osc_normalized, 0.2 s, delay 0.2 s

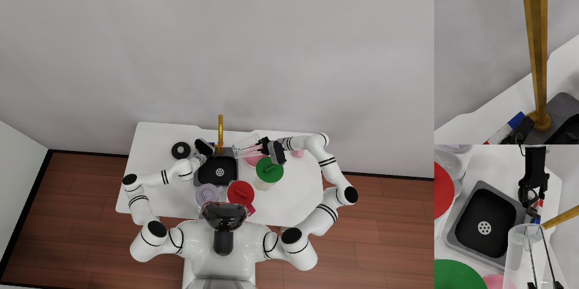R 450 -166 310, 28 52 -81, 81 33 49, 24. L 465 82 198, 62 -25 -75, -57 -80 -20, 57. Camera -23 16 1345, 42 2 -91, 5 -100 0

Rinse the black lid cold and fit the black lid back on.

[0.012, -0.038, -0.021, 0.130, 0.021, 0.009, 1.00, 0.003, 0.091, -0.011, -0.002, 0.000, -0.005, -0.81]
